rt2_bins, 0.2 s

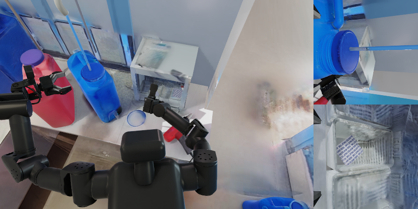R 595 -77 47, 59 -24 -77, -36 -93 1, 97. L 499 361 445, 44 -87 -22, -89 -45 -1, 95. Camera -125 -37 1185, 52 -4 -85, -8 -100 0

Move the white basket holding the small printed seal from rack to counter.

0 131 127 126 128 128 128 21 128 128 128 128 128 128 27
